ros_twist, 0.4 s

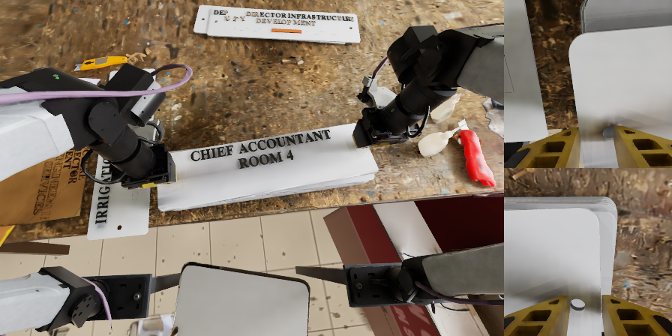R 287 -266 87, -3 13 -99, 11 -99 -13, 22. L 216 173 87, -6 -11 -99, 13 -99 10, 23. Camera 54 4 554, 36 -3 -93, -4 -100 2

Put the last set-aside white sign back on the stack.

right_twist: {linear: {x: 0.008, y: -0.005, z: 0.010}, angular: {x: -0.11, y: -0.01, z: 0.01}}
right_gripper: {position: 0.022}
left_twist: {linear: {x: -0.044, y: 0.042, z: 0.012}, angular: {x: 0.17, y: 0.16, z: 0.00}}
left_gripper: {position: 0.022}
